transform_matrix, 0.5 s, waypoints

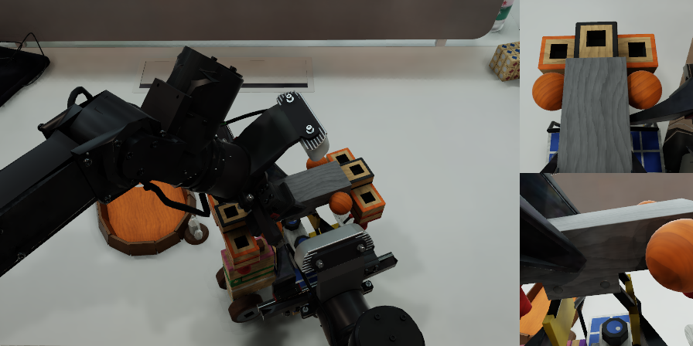R 295 -39 192, 93 36 0, 36 -93 0, 54. L 313 -25 249, 25 -65 -72, -93 -36 0, 40. Camera -1 3 698, 61 1 -79, 0 -100 -2
right matrix: 0.004 0.362 0.932 0.295 -0.003 -0.932 0.362 -0.039 1.000 -0.005 -0.003 0.192; gripper: 0.054
left matrix: 0.262 -0.932 0.253 0.313 -0.668 -0.364 -0.649 -0.025 0.697 0.001 -0.717 0.249; gripper: 0.040

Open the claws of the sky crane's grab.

right matrix: -0.005 0.360 0.933 0.296 -0.006 -0.933 0.360 -0.040 1.000 -0.004 0.007 0.198; gripper: 0.048
left matrix: 0.264 -0.931 0.251 0.313 -0.668 -0.365 -0.649 -0.025 0.696 0.004 -0.718 0.252; gripper: 0.027
